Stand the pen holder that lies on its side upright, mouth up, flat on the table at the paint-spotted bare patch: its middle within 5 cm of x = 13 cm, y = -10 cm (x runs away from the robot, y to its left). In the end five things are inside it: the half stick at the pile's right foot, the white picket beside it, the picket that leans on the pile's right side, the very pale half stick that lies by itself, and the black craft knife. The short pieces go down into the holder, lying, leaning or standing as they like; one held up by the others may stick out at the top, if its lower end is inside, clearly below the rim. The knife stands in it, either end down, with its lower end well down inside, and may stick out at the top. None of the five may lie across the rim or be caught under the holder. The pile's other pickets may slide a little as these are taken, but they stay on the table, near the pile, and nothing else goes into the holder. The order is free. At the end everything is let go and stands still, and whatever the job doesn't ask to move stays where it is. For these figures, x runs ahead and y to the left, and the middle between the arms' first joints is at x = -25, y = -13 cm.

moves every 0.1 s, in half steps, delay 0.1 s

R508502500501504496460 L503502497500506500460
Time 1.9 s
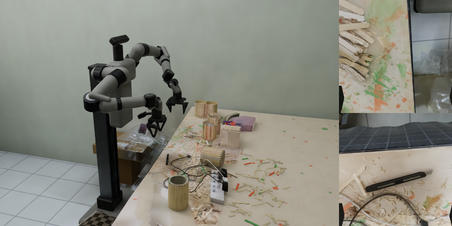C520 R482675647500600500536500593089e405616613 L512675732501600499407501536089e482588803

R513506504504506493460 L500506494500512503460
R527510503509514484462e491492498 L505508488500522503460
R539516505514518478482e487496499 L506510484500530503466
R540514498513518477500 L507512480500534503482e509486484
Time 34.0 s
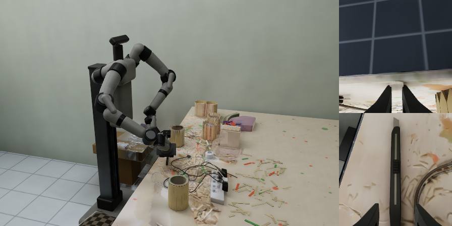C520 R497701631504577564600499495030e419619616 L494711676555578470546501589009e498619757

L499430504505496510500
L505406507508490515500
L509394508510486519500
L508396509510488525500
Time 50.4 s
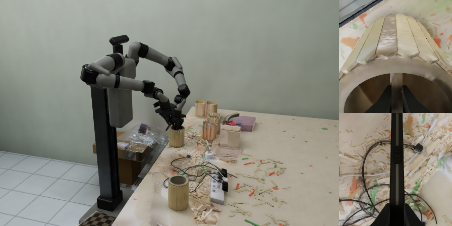C520 R501658640523597509584476548011e405582615 L511691692501600500571500571009e502601766

L499514501
L499510501500500500510
L500510503501500499510
L500508503501498499507
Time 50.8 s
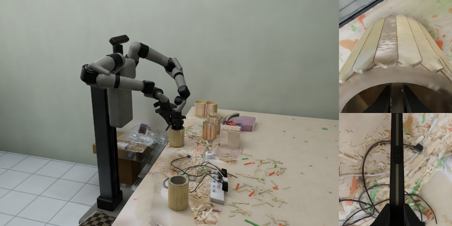C520 R501658640523597509584476548011e405582615 L511693692501600499571500571014e502602766

L501506501
L500504503
L502502504
L502502504
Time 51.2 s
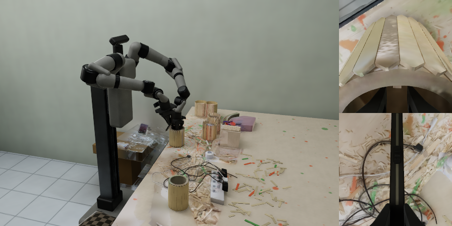C520 R501658640523597509584476548011e405582615 L511693692501600499570500571017e502602766

hold
hold
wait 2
L500482500
L501462501
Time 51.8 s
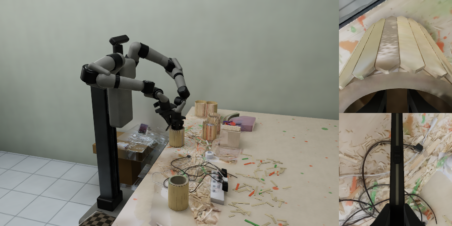C520 R501658640523597509584476548011e405582615 L511693692501600500570500571017e502601766

L513438509495498493500
L525424523491496489500
L542448543486492482500
L554476551482490478500
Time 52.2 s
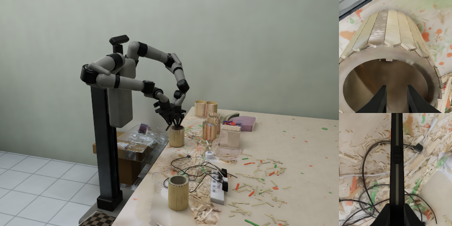C520 R501658640523597509584476548011e405582615 L514683695506600496569499572017e501595772

L545494548486494482500
L534512549485492484500
L534522546480492480500
L518526543486494485500
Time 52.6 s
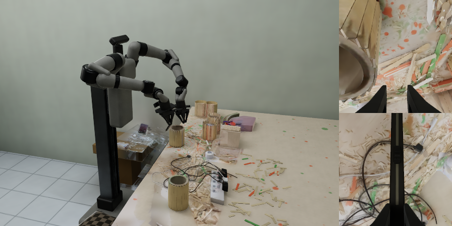C520 R501658640523597509584476548011e405582615 L524681704523596484565498576017e496591785

L510538543488492487500
L501548535482494481500
L489552533485494487500
L491550535490494491500
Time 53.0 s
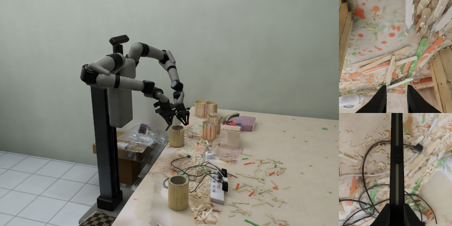C520 R501658640523597509584476548011e405582615 L527690713536590476560498580017e491594794

L497536519491496489500
L495532512491498492500
L492528512494498495500
L494526510
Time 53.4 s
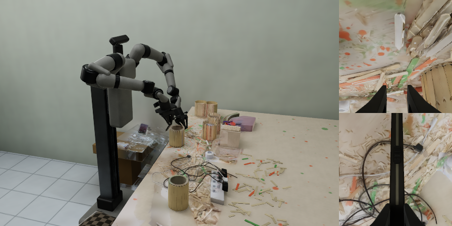C520 R501658640523597509584476548011e405582615 L526697716543585471557499582017e488598797

L500522506
L501518501499500499500
L499514499
L497512497
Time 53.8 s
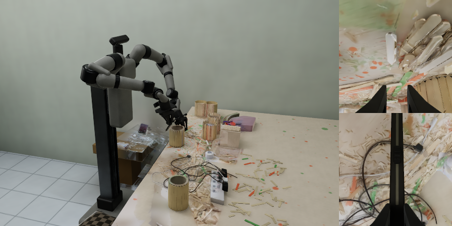C520 R501658640523597509584476548011e405582615 L527701719545585471556498583017e488600797

L497508497
L498508496
L498510496
L497512497
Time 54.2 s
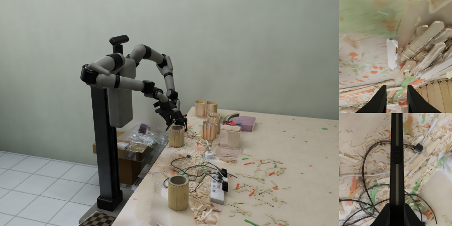C520 R501658640523597509584476548011e405582615 L527703719545585471556498583017e488601797

L498508496
L498504496
hold
hold
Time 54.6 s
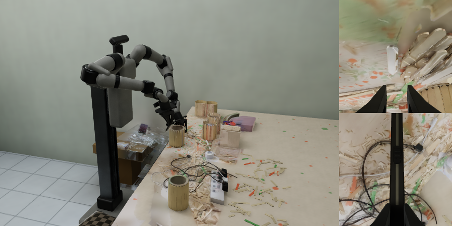C520 R501658640523597509584476548011e405582615 L526704719544585471556499583017e488603797

hold
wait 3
L497514497499502499500
L494530497
L493536499
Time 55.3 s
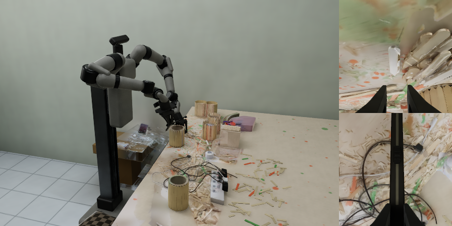C520 R501658640523597509584476548011e405582615 L527706718545584470557499582017e488604796

L493532499
L497522497
L499516499
L499510499
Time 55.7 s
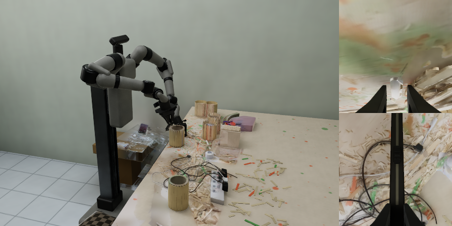C520 R501658640523597509584476548011e405582615 L526712718544584470557499582017e489608795

L500510500
L500508500500502500489
L496508502501502501489
L497502506
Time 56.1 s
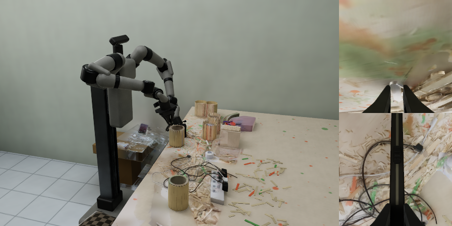C520 R501658640523597509584476548011e405582615 L526712717544584469558499582010e489608795

L495500503
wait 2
L500490503
L499480504
L499450501
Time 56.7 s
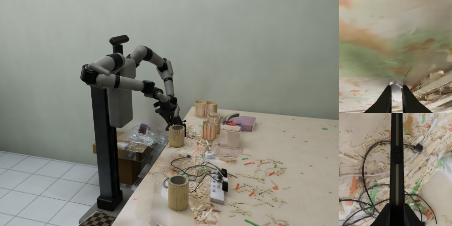C520 R501658640523597509584476548011e405582615 L525711718544584469558499581009e489607795

L501426501
L507402501
L507392507
L505388507
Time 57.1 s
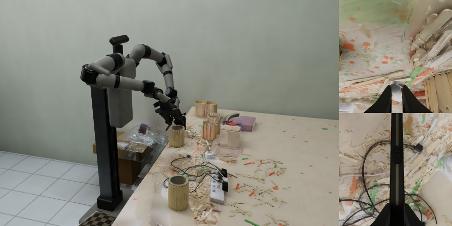C520 R501658640523597509584476548011e405582615 L524696717543584468559500581009e486597798

L506390508503496500500
L503414503505490507500
L501438496506486514500
L495466488510484522500
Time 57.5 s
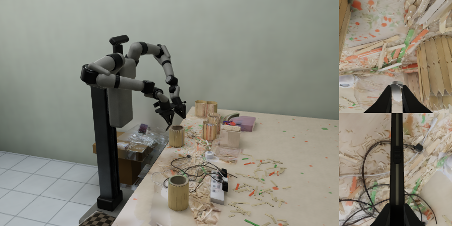C520 R501658640523597509584476548011e405582615 L524678718541587472555501584009e483585801

L488482481510482528500
L488490481510480528500
L491492486512480529500
L489492482512480529500
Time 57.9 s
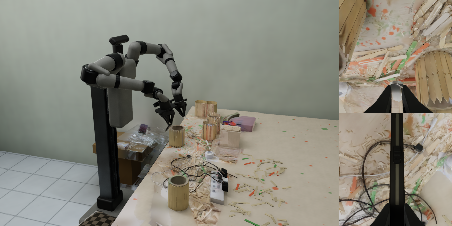C520 R501658640523597509584476548011e405582615 L522674715525595483542505591009e486584797

L490490481510480528500
L485490481512482529500
L488490484512480529500
L488490481510482528500
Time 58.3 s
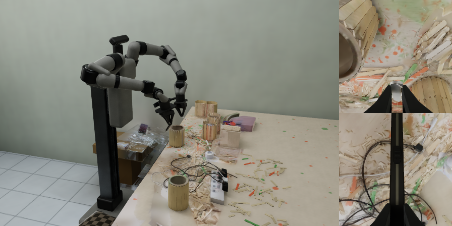C520 R501658640523597509584476548011e405582615 L519673712506600492526506596009e491586792

L489490482510484525500
L492492488507490517500
L494492489505490515500
L494494492507490517500
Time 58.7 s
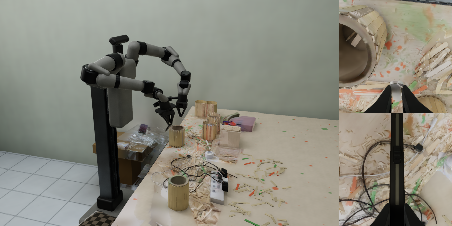C520 R501658640523597509584476548011e405582615 L517672709491600498515504599009e495587787

L495492490505490515500
L492494491505492512500
L493494493505492512500
L494494492505490512500
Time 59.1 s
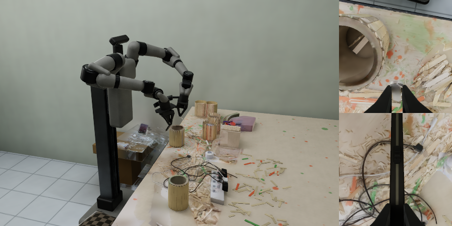C520 R501658640523597509584476548011e405582615 L516671707482598500509501600009e496588784

L497496495503494508500
hold
hold
hold
